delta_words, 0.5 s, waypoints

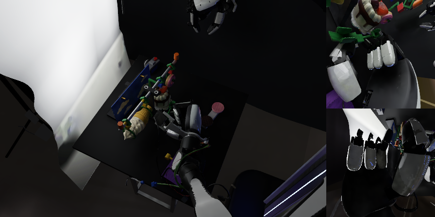R 148 632 734, -11 82 -56, 98 1 -19, 24, tips 36 96 70, 38 47 75, 22 74 7, 37 72 -7, 50 71 -23. L 21 783 460, -55 71 43, 53 -11 84, 13, tips 25 -90 76, 25 -49 77, 19 -76 9, 34 -74 0, 49 -77 -18. Camera 832, 0 84 54, 100 0 0

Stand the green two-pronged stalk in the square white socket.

R right 0 open 6t500500500i500500500 L right 1 down 14 away 1 tipaway 0 close 13t500500500i500500500l500500500
